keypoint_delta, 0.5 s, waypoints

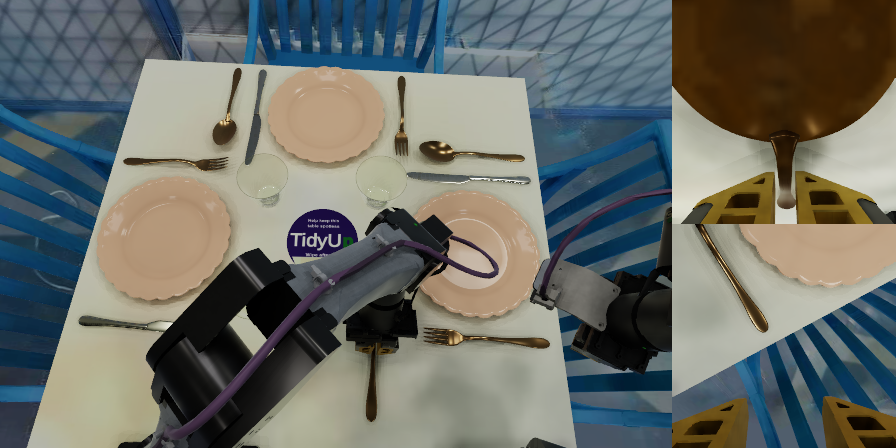R 316 537 91, 6 98 16, 48 -17 86, 34. L 58 677 79, -3 91 -41, 100 0 -7, 6. Camera 698, 0 92 38, 100 0 0

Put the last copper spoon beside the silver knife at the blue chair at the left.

R500500500502499504497501496 L483434508486500500497500503
